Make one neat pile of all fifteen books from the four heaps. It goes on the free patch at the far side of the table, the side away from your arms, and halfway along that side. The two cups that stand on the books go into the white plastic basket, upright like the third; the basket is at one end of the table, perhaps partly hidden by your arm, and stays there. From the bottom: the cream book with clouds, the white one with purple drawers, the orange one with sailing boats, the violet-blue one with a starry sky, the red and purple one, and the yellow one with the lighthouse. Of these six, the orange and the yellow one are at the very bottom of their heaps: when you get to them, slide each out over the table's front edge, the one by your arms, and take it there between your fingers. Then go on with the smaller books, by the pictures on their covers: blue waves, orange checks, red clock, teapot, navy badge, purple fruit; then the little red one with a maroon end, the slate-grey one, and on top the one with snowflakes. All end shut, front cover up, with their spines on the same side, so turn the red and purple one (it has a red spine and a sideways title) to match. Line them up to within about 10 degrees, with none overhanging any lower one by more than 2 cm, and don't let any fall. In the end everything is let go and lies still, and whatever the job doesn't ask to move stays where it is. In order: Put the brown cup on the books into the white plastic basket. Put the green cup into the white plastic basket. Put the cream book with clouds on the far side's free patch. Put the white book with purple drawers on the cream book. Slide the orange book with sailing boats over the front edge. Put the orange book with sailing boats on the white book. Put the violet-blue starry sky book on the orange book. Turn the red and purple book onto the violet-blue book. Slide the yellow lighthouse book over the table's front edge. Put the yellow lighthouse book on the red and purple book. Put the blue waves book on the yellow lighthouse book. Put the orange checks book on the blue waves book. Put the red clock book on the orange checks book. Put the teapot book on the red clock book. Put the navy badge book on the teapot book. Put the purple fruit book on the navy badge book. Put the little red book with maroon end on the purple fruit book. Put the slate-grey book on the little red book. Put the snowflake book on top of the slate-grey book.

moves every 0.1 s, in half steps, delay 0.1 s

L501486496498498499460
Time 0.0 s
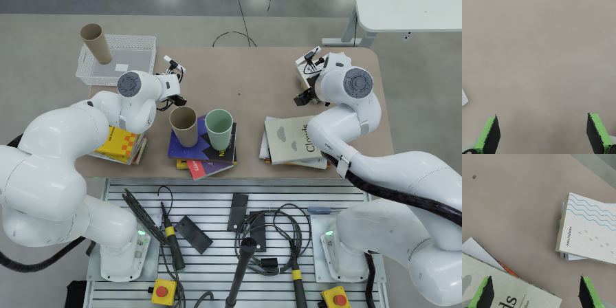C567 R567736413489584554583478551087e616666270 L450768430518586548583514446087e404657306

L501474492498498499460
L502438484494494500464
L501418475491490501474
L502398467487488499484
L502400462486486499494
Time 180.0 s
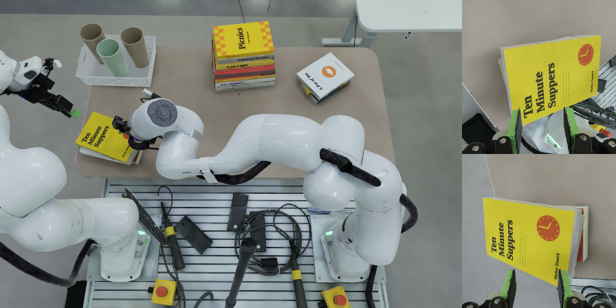C567 R418747378451582528579556476046e561676324 L373747395551585490578449465045e395658302

hold
hold
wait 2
R501512498 L500512500
R499524497 L500524500500502500500
R496544499500502500500 L502548501
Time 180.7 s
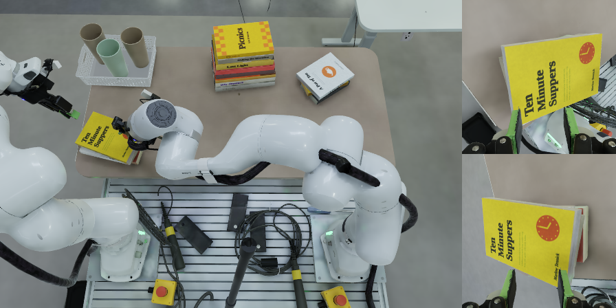C567 R418750378451583528580555476046e559677324 L373749395551585489578449464045e395658303

R494556500 L501560503502502501500
R494562500 L504564501
R495556502 L504558501
R497532503 L504534501
R497524503 L503528503
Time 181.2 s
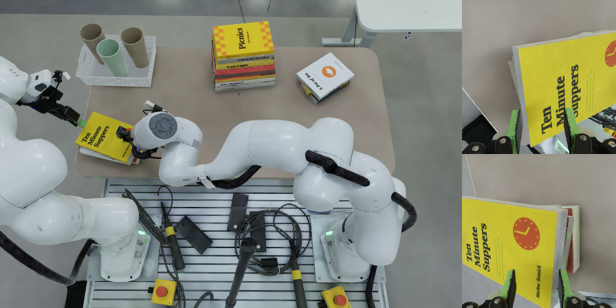C567 R417764378451583528580555475046e555680325 L373763394551586489578449463045e394657307

R497526501 L504528501
R497530501 L504532501
R490516505 L511518498
R484498507 L517502496
R484494509 L519500495
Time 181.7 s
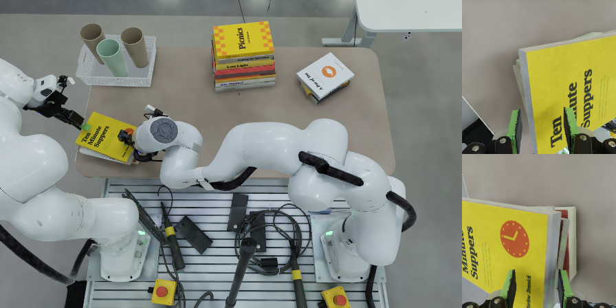C567 R415768378451582529579556475046e553683326 L375767394551585489578449463045e394657308

R487498506 L517500496
R490498505 L515502495
R490496505 L516500493
R485494505 L519500490
R485494505 L519500490
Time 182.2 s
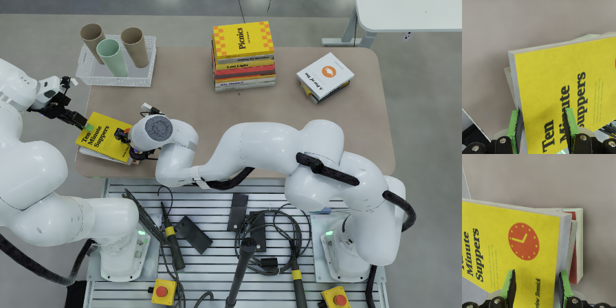C567 R414768379453583528580554475046e552684326 L377768393550586491579451463045e394657305

R487494506 L519500490
R487492506 L519500490495502496500
R487492506 L519500490495502496500
R487492506 L519500490498502495500
R487492506 L519500490
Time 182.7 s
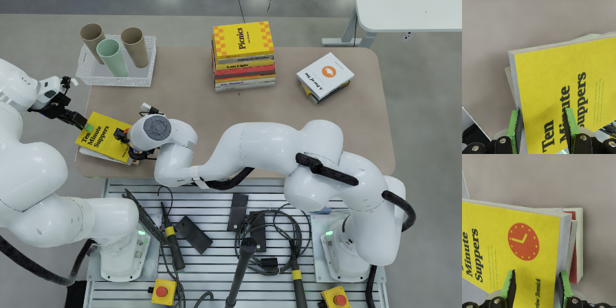C567 R414768379453584528580554475046e552685326 L377768393549587490579451463045e395657305

R487492506 L521500491
R487492506 L520500493
R487492506 L520500493
R487492506 L520500493
R487492506 L520500493
R487492506 L520500493
R487492506 L520500493
R484488507 L523494492
R482482508 L525488490
R484464509 L525470490
R486448509 L528456489495500496500
